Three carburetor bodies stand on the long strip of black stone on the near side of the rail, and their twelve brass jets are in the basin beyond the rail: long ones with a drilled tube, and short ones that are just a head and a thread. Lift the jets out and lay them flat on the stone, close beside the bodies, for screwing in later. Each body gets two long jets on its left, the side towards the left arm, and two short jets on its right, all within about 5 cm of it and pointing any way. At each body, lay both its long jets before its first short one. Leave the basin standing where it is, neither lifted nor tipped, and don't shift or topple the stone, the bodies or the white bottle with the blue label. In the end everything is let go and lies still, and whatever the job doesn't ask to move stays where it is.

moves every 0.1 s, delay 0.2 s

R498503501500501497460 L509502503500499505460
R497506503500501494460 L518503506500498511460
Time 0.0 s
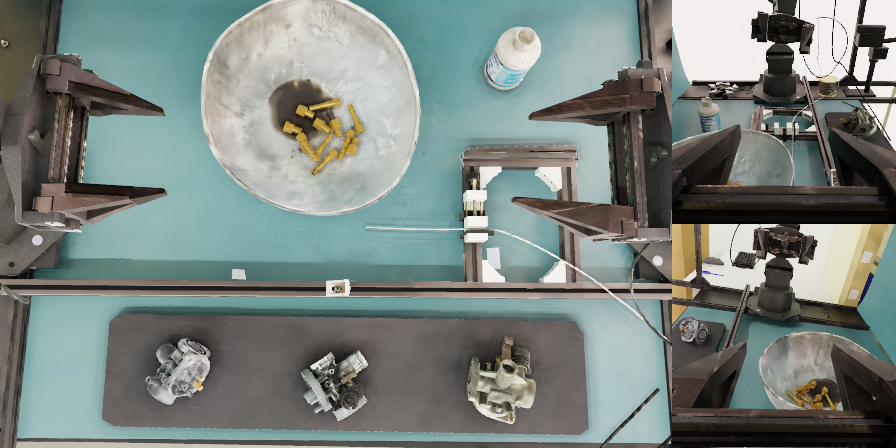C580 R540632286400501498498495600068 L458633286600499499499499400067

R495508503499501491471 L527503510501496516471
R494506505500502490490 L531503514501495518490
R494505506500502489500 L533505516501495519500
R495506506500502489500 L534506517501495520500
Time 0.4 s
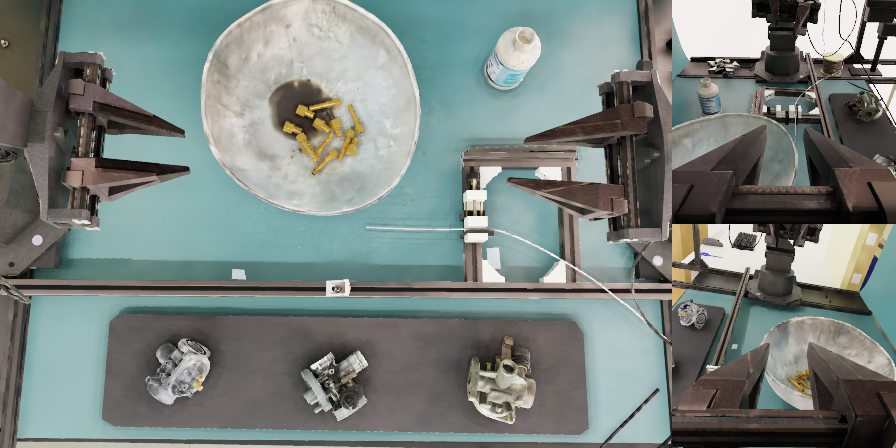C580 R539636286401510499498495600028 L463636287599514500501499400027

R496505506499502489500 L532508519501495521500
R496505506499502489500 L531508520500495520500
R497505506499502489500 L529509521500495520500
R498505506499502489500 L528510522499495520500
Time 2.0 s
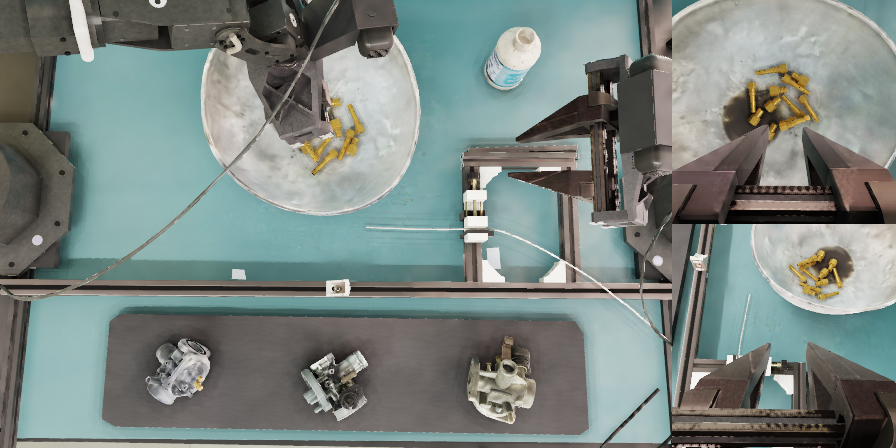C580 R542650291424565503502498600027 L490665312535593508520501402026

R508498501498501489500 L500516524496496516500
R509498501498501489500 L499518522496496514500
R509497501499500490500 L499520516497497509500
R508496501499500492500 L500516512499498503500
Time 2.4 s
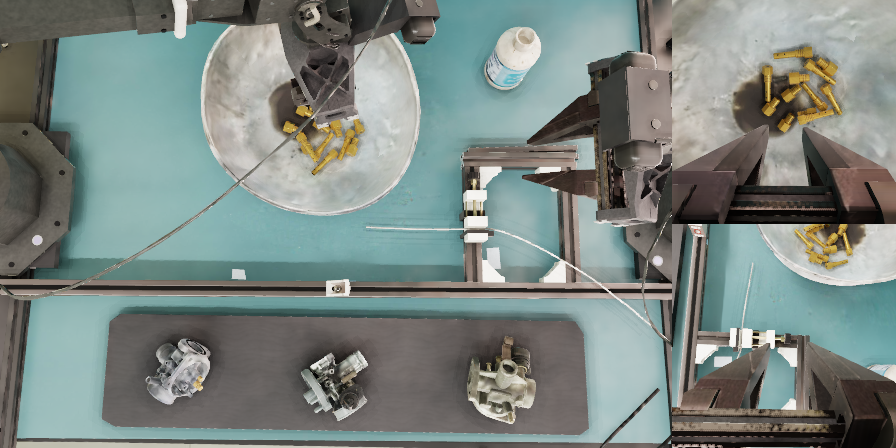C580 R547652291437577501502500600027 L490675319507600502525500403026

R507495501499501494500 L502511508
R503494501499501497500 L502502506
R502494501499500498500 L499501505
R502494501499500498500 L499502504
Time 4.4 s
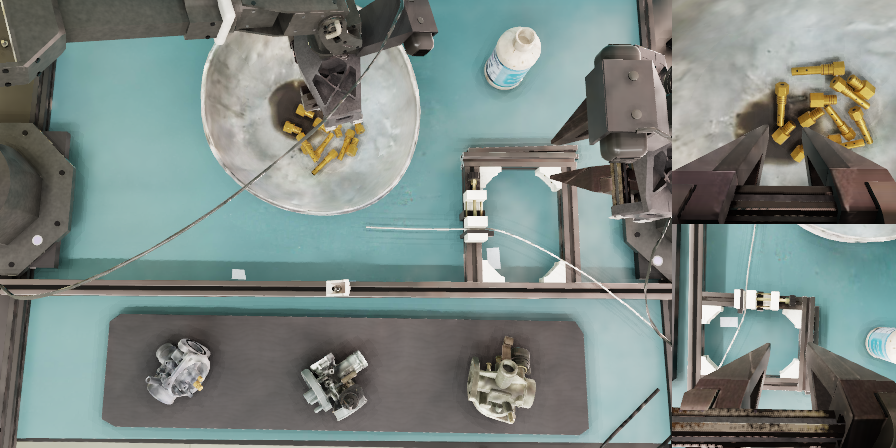C580 R552651291452588500503502600027 L490690323502600501527500404026

hold
L500504500500502501500
L499510501500503501500
L499517501500504501500
L497524501500503501500
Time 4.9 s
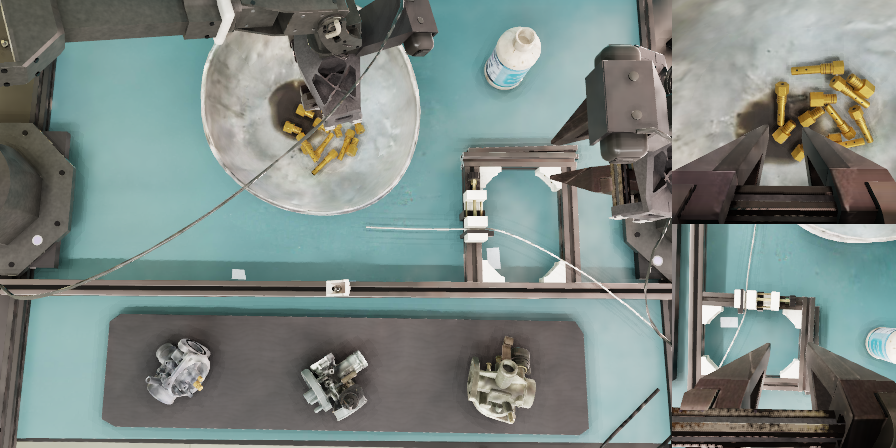C580 R552651291452588499503502600027 L490690323502600501526500403026

L497526500499502502500
L497521500
L497519500
L497518500
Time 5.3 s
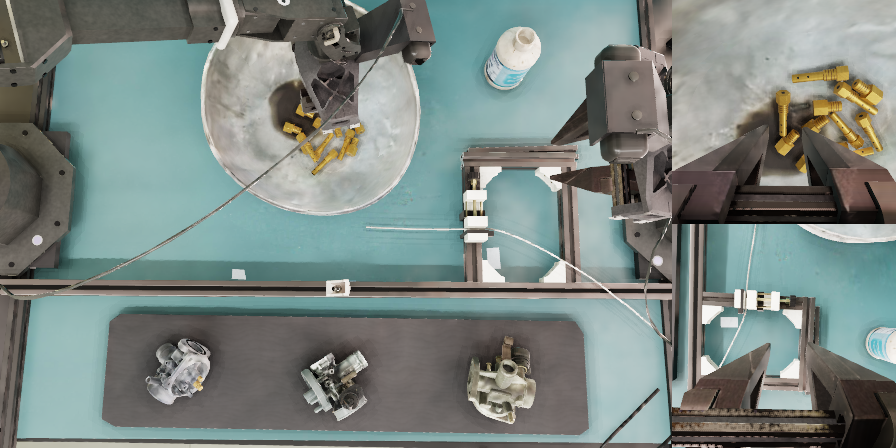C580 R552651291452588499503502600027 L490694323503600501522501402026

L497519500
L497519499
L497517499
L497516499
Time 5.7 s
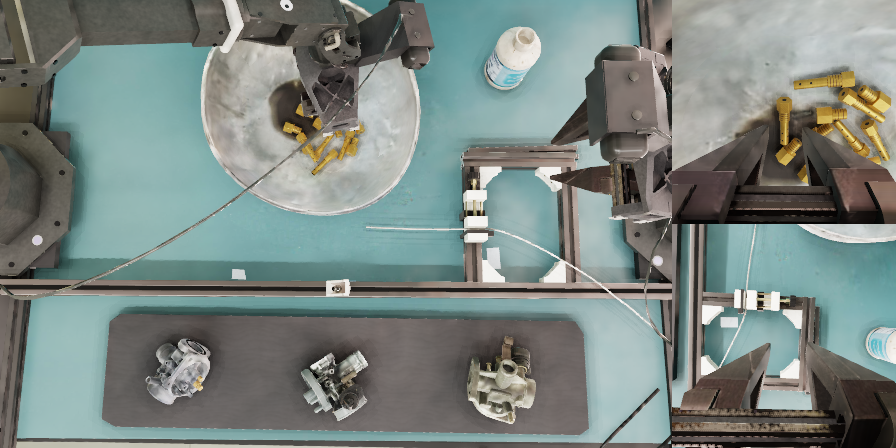C580 R552651291452588499503502600027 L490697324503600501522501402026

L497516499
L497514499
L497512499
L497510499
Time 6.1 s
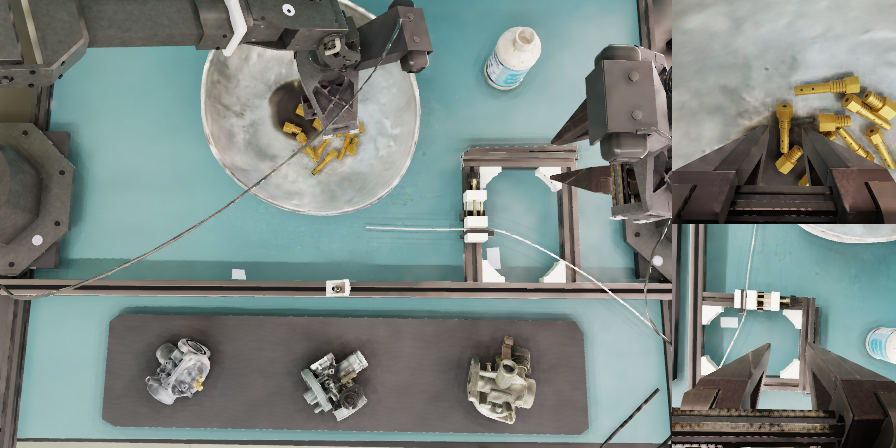C580 R552651291452588499503502600027 L490700324503600501522501402026

L497509499
L497509499
L497509499
L497507499
L498504500
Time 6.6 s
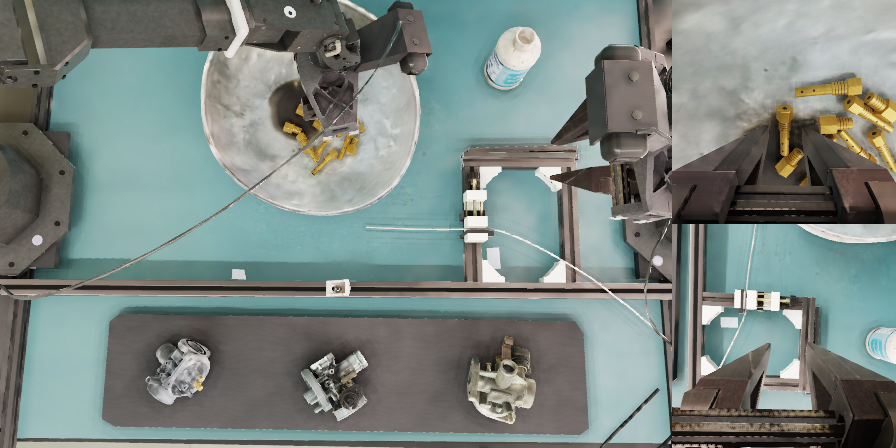C580 R552651291452588499503502600027 L489701323502600501522501402026

L500502500
hold
hold
hold
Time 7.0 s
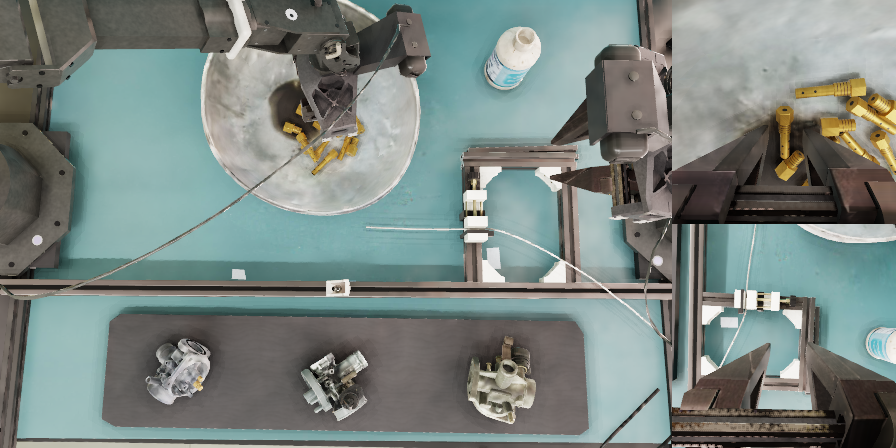C580 R552651291452588499503502600027 L489702323501600501522500402026

L500501500500500500475
L500501500500500500475
L501501498500501500488
L500501497500501500494
L500501497500501500494
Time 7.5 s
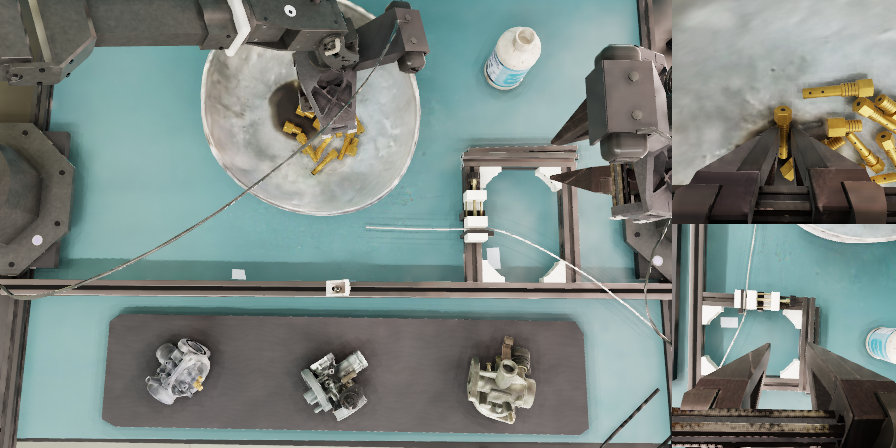C580 R552651291452588499503502600027 L489702324501600501523500403007

L500501497500501500494
R493504505500504498500 L499487495
R485507510500508497500 L498473493
R482509511501509496500 L492464485500503499494
R483508510501509497500 L488459479501504497494
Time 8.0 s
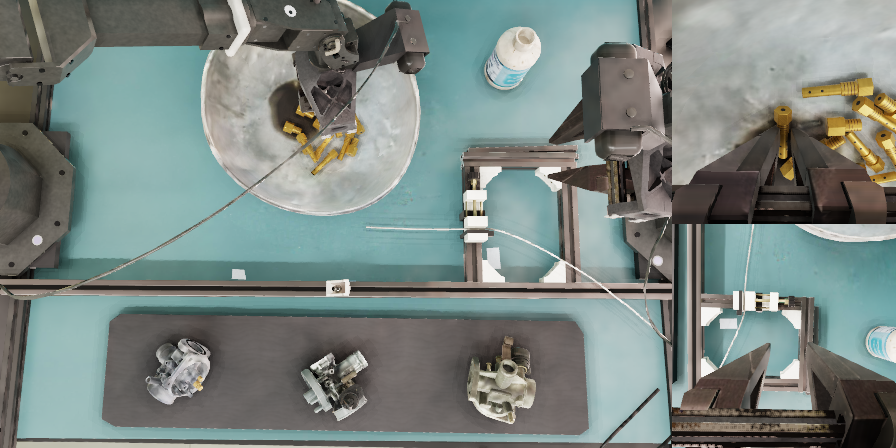C580 R551652292453588501506503600027 L488702324500600500522500403007

R485507509501508497500 L484460475501504497494
R490504507501505498500 L489472483501503498494
R490504507501505498500 L489474482501503498494
R488504508501507498500 L485473480501503498494
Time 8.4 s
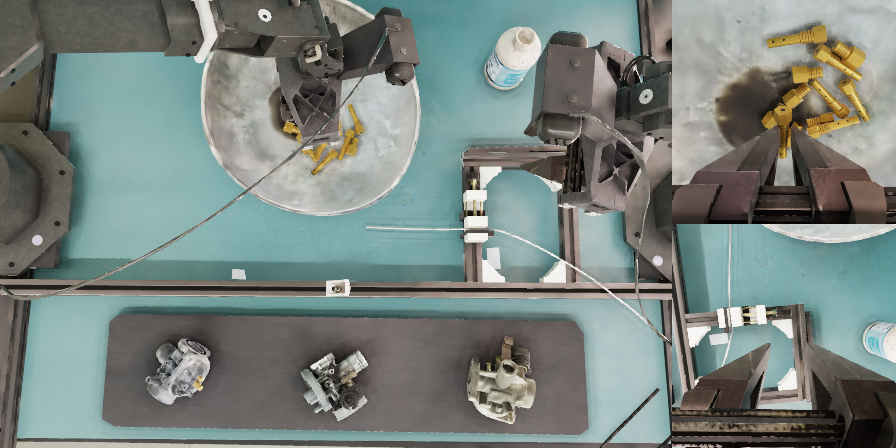C580 R546655295458591506518502598027 L484691317501600500518500402007

R485505509501509497500 L482467476501504498494
R489503507501506498500 L488475482501503498494
R490503507501506498500 L487476481501503498494
R488504508501507497500 L484474480501503498494
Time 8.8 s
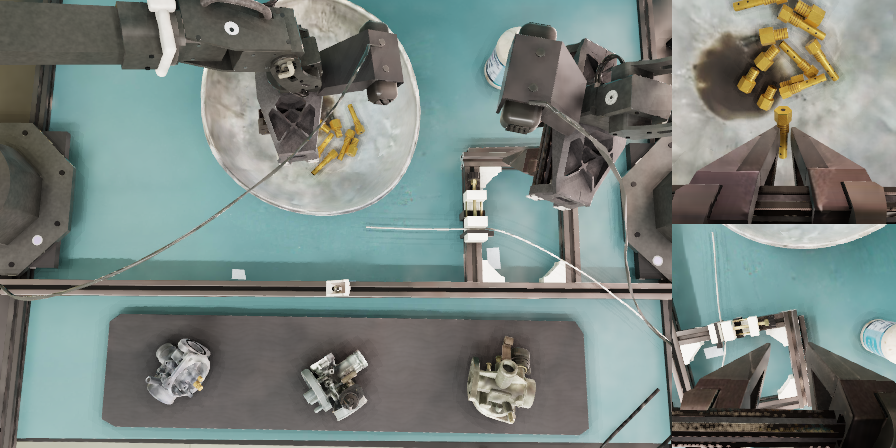C580 R541657298462592510527501596027 L478684310501600500512500401007

R486505509501509497500 L481469475500504498494
R491504506501506498500 L487477482500503498494
R489504508501508497500 L486482480500503498494
R485506511501511495500 L483483478501503498494
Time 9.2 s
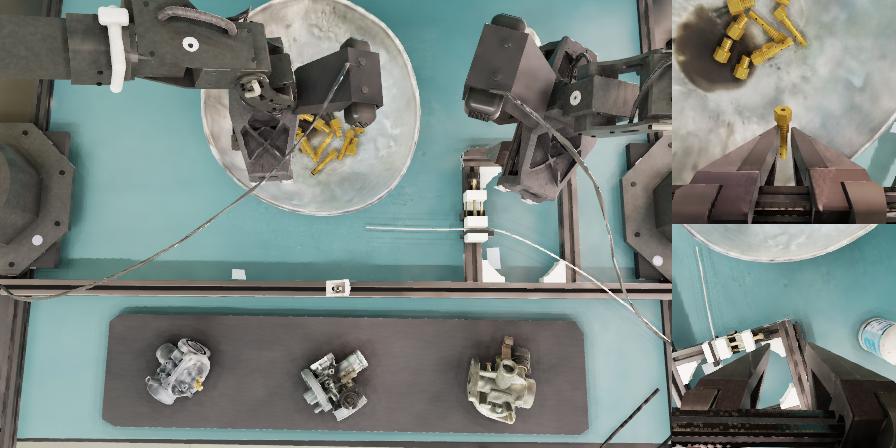C580 R537659300466593513536500593027 L473677302502600500507500400007

R481508513501513494500 L478486472501505498494
R481508513500514494500 L477491468500506499494
R481507514500515494500 L477496468500506499494
R481507515500515494500 L477498469500506498494
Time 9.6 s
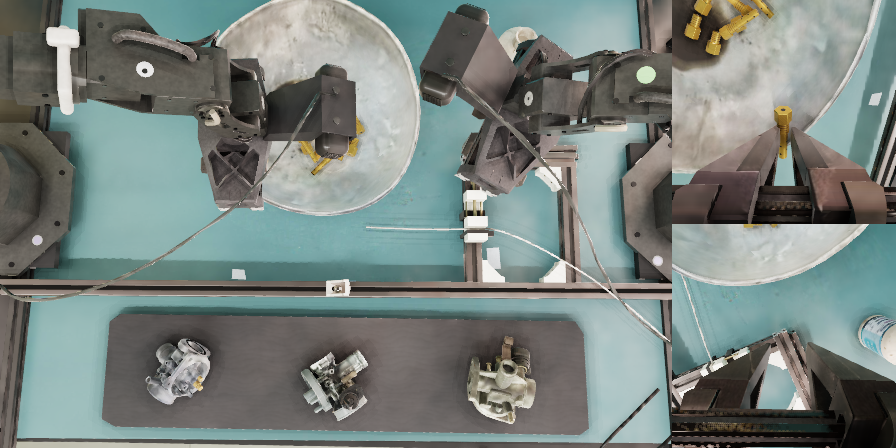C580 R531663303475595518549497587027 L466673294503600500501500400007

R481507515500515495500 L477500470501506498494
R482507517499515495500 L477502470501506498494
R482506517499515495500 L478504470500506499494
R483505517498516495500 L478505470500506499494
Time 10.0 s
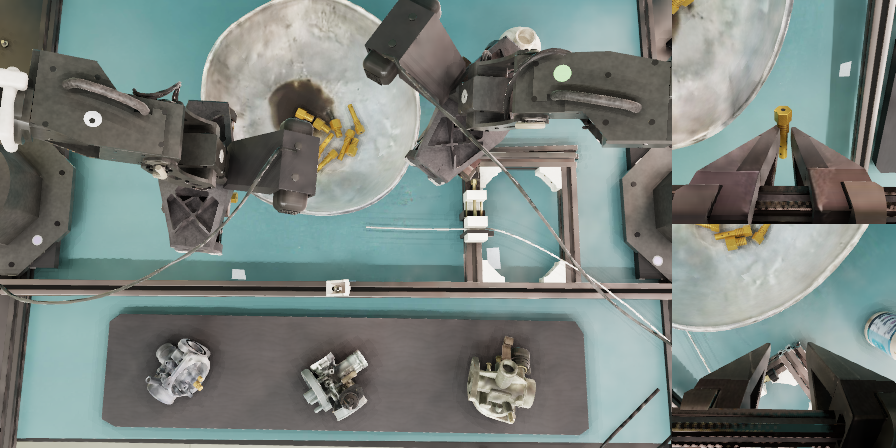C580 R524667307485597520563494577027 L458673283505600500493500400007

R483506517498516495500 L478505470500506499494
R482505517498516495500 L478506470500506498494
R481505517498515495500 L477506470500506498494
R481505517498515496500 L477507470500506499494
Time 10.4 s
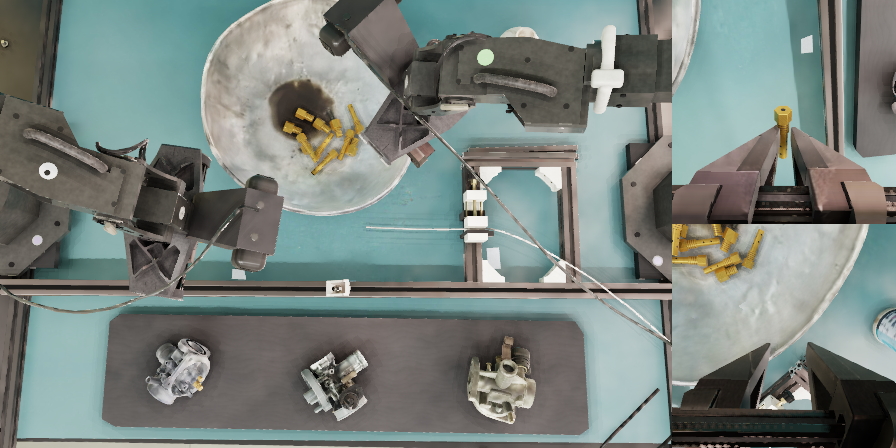C580 R516671311496598519576491564027 L450675272506600499485500401007

R482507516497515496500 L477507470500506499494
R482507516497514497500 L478507470501506499494
R484509516498513497500 L478507470501505499494
R484509516498512498500 L478507470501506499494
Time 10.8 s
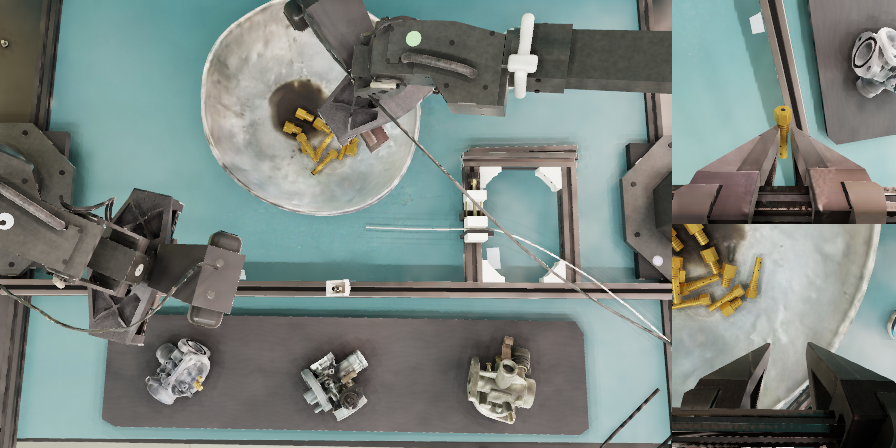C580 R508676316506599515586487550027 L441677261507600498477499403007

R485510515498512498500 L478507470500506499494
R485510515498511499500 L478507471500505499494
R491502512499507500500 L486505482500503499494
R494502510499506500500 L488506484501503500494
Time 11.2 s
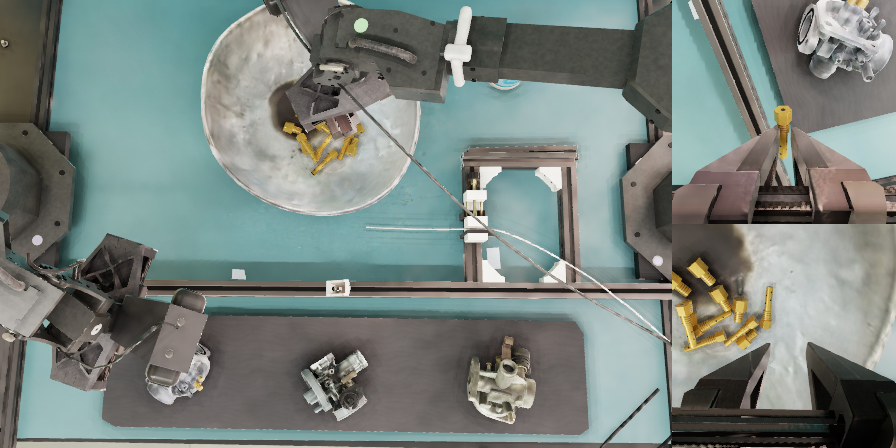C580 R502683320512599510591485538027 L433680250508600497471500404007

R494502509500505500500 L489507485501502500494
R495504509500505500500 L487508484
R497498508500504501500 L491506489
R500497507 L496510495
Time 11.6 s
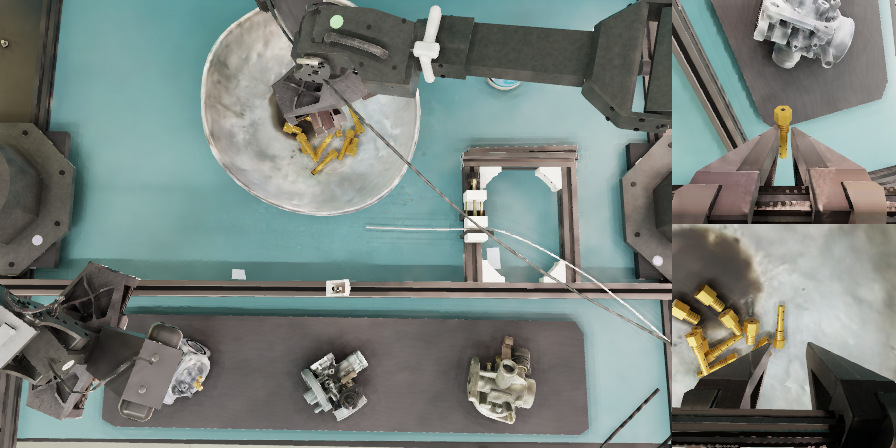C580 R498688321514599508593484532027 L428681243508600496467499406007

R501497506 L499513499501500500494
R502498506 L499514500
R502497505 L498512499
R503498505 L498511499
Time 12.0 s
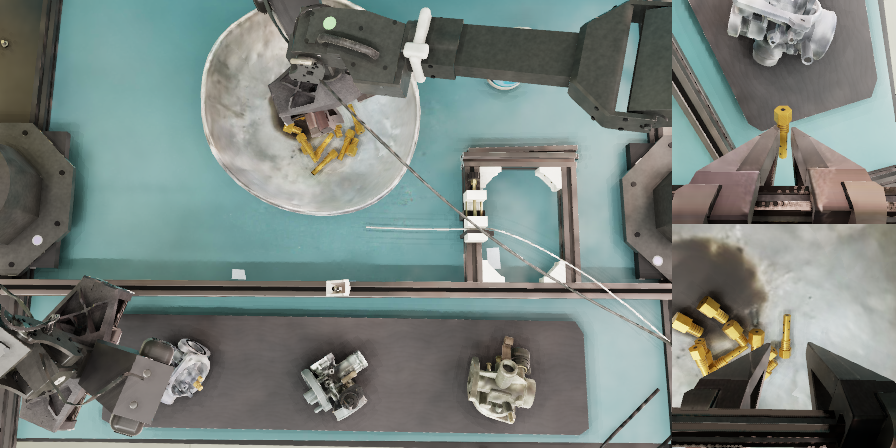C580 R497690322515599507594484530027 L426684241508600496466499406007

R504499505 L499510499
R504499505 L498511500
R504498505 L499510500
R505496505 L499507501
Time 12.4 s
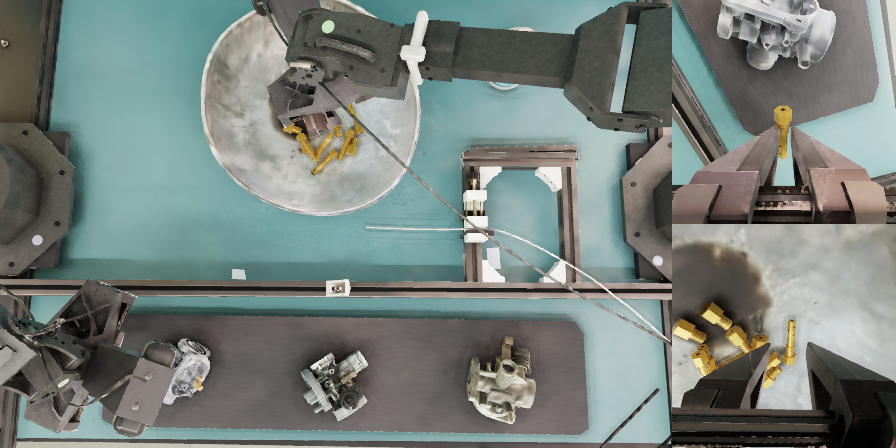C580 R497692322514599507594485530027 L426687240508600496466499406007

R505494505 L499504501
R505492505 L499503502
R504492505 L499503502
R504492505 L500502502
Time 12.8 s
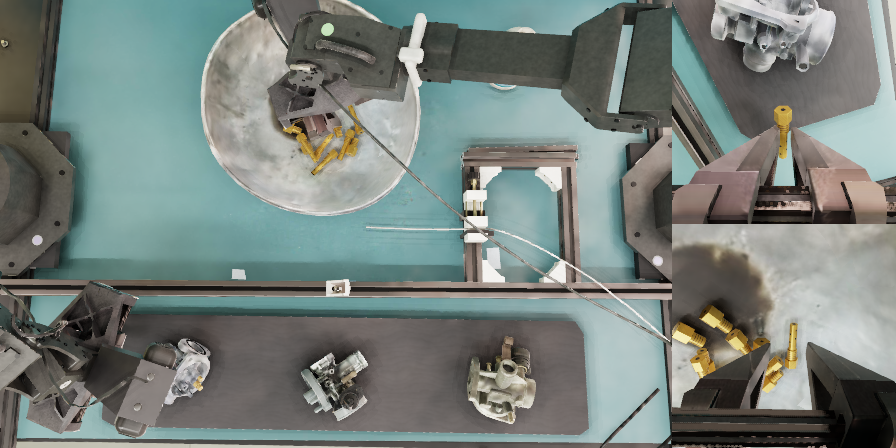C580 R497694322514599507594484530027 L426688240508600496466499406007

R505492505 L500502501
R504492504 L499502502
R502492503 L499501501
R500490501
R499492500
R499495500
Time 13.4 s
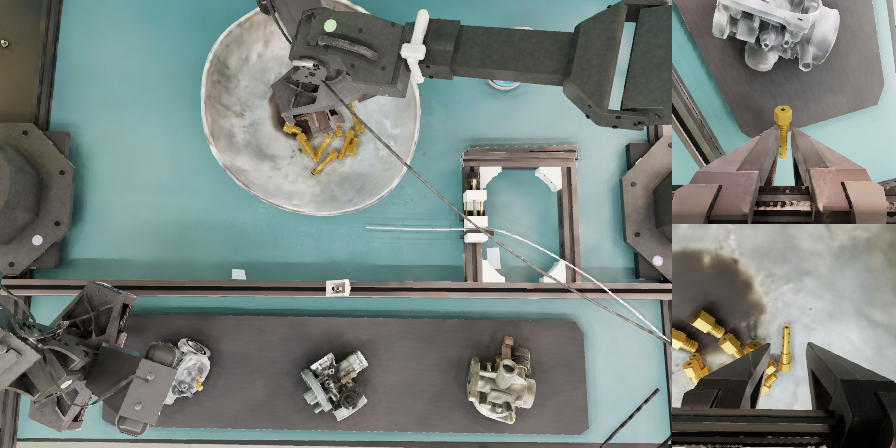C580 R498693323515599507594484529027 L426689240508600497466500406007

hold
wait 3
R502504498499500498500 L501503499
R505507496498500496500 L501507499
R508513494497500495500 L502512498500501499494
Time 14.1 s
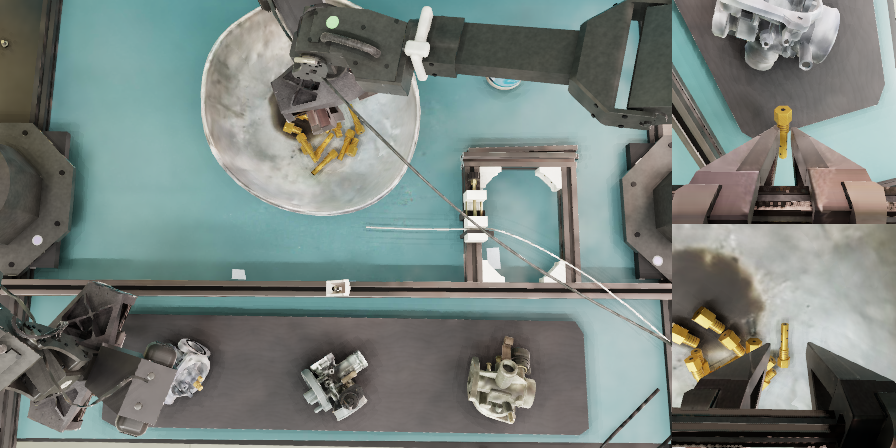C580 R498692323514599507594484529027 L426689240508600497466500406007

R509518493497499495500 L501513498
R510520494498499495500 L501512498
R505521495498499496500 L501511499
R501521498499499497500 L500510500
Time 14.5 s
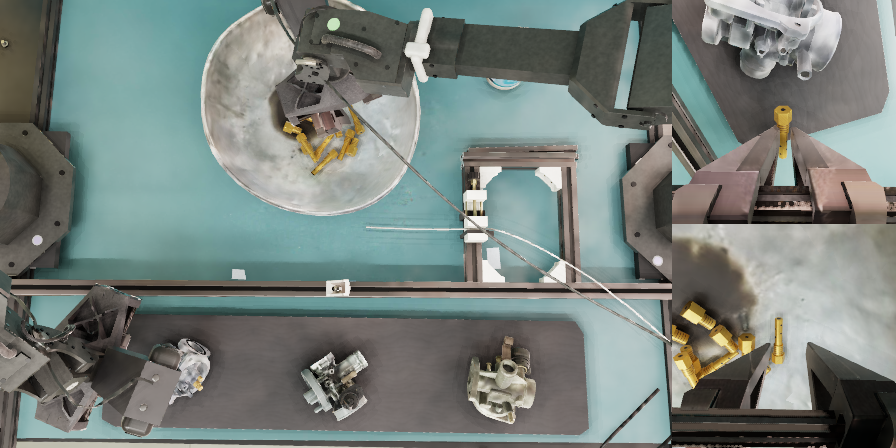C580 R500693322518598505594482529027 L426693240508600497466500406007

R500521498499499497500 L500509500
R499520498 L501509500
R498517498 L500508500
R498516499 L500507500
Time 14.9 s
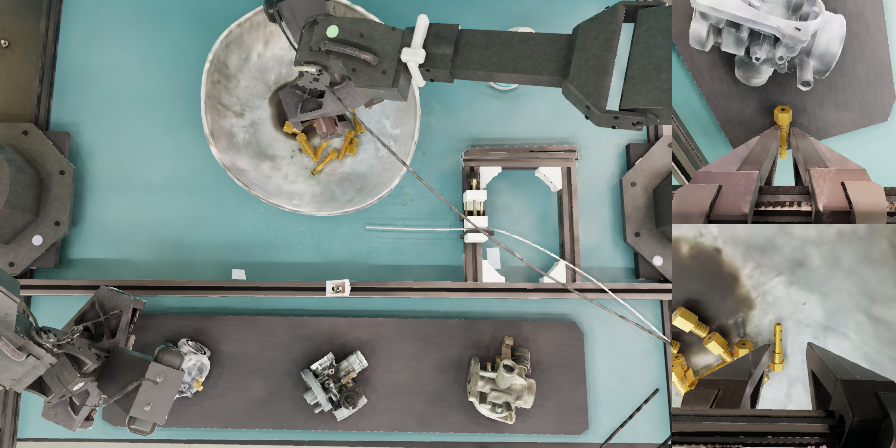C580 R501696322519598505594480529027 L426696240508600497466500406007

R499516498 L500507500
R499514498 L500505501
R499512498 L500503500
R501512498
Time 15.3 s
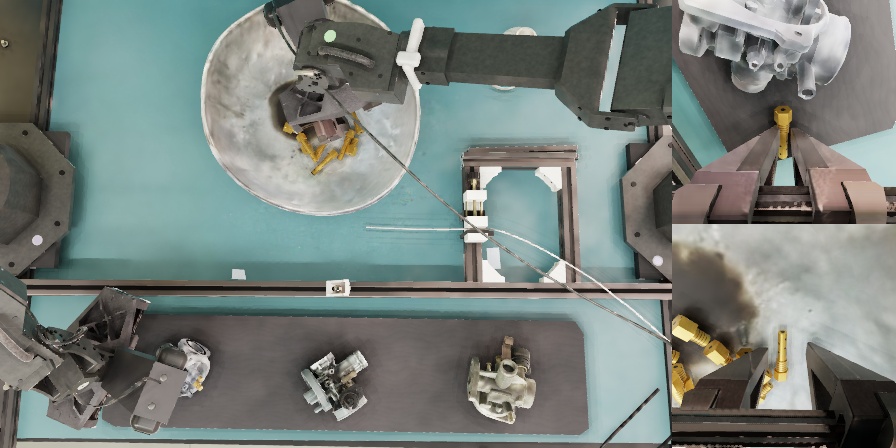C580 R501699322520598505593480529027 L426698240508600497466500406007

R501511498
R500510498
R501510498
R500508498
R501508498
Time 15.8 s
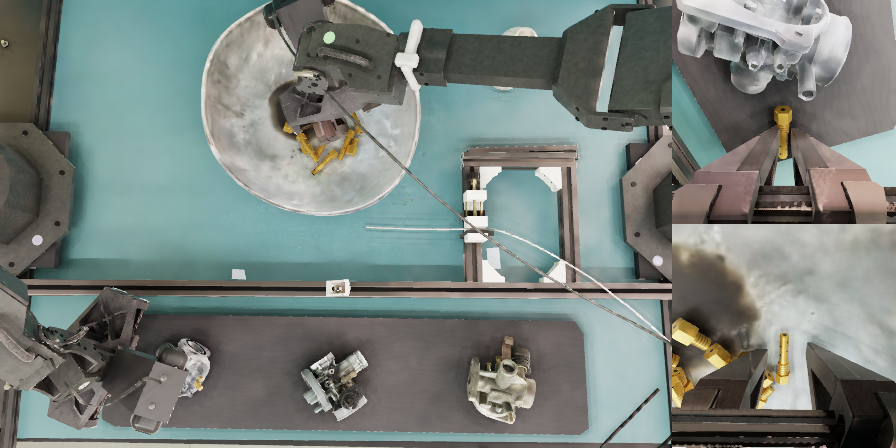C580 R500700322520598505593480529027 L426699240508600497466500406007

R500507498
R500507498
R500505498
R501504498
R501504498
R500504498
R500504498
R500504498
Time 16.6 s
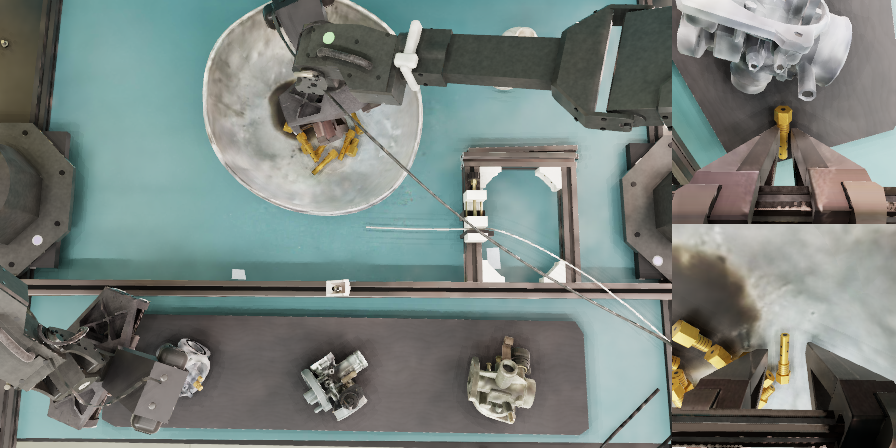C580 R500700322520598505593480529026 L426699240508600497466500406007

R500504498
R501504498
R500504498
R500504498
R500501498
R501499498
R500499498
R500499498
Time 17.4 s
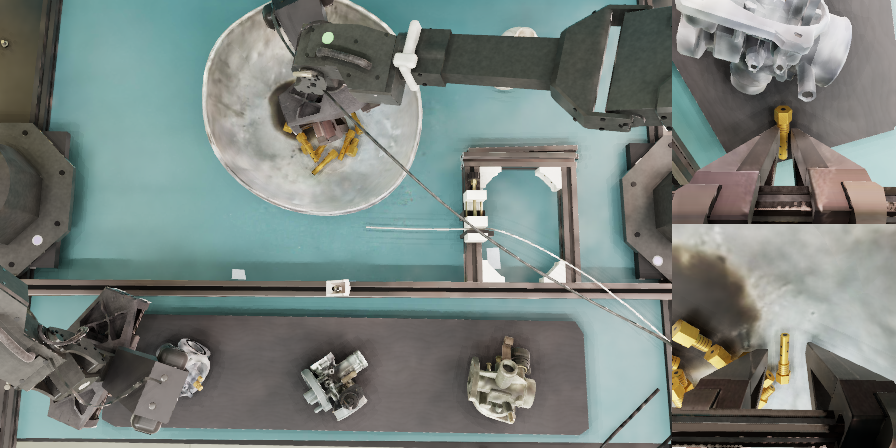C580 R500700322520598504593479529026 L426699239508600497466500406007

R500500498
hold
R500500499500500500474
R500500499500500500474
